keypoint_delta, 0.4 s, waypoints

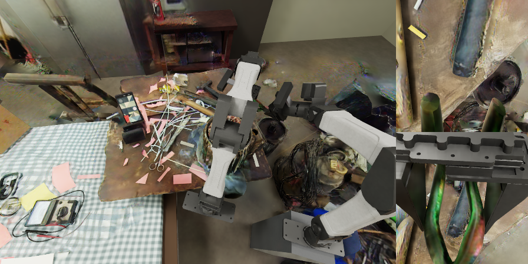R 302 593 483, -61 53 60, 49 -34 80, 28. L 231 588 513, 16 95 26, 52 -31 80, 57. Camera 728, -1 84 54, 100 1 0

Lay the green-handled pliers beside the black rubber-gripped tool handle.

R499495500513486525486506480 L500499501480512470523488534
